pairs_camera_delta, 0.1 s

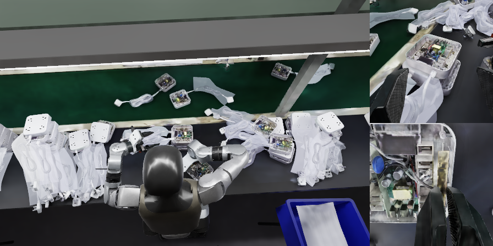R 48 192 1080, 2 50 86, -69 -62 37, 4. L -135 70 1000, 85 -27 45, 48 76 -44, 60. Camera 1075, -1 -50 -87

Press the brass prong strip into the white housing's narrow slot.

R: position x=+0 y=+3 z=+2 rotation rx=-0.2 ry=+0.1 rz=+0.2 grip=-4 | L: position x=+0 y=+0 z=+0 rotation rx=+0.0 ry=+0.0 rz=+0.0 grip=+1
